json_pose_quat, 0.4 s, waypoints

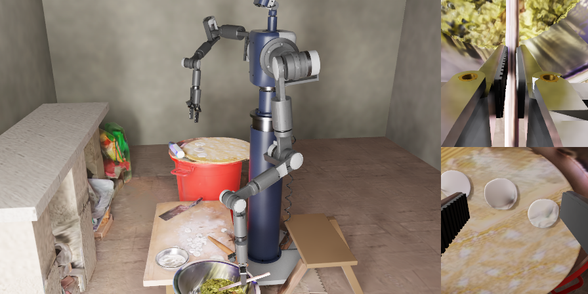R 357 -415 433, 9 3 -100, 33 -95 0, 72. L 213 597 65, -7 1 -100, -10 -99 0, 7. Camera 439 1839 1084, -10 -93 -34, -99 11 0
{"right": {"position": [0.357, -0.415, 0.433], "rotation": [0.008, -0.985, -0.165, -0.045], "gripper": 0.072}, "left": {"position": [0.213, 0.597, 0.065], "rotation": [0.001, -0.998, 0.050, 0.036], "gripper": 0.007}}

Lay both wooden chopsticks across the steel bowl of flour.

{"right": {"rotation": [0.010, -0.985, -0.164, -0.045], "gripper": 0.075}, "left": {"position": [0.242, 0.578, 0.148], "rotation": [0.006, -0.999, 0.018, -0.035], "gripper": 0.002}}
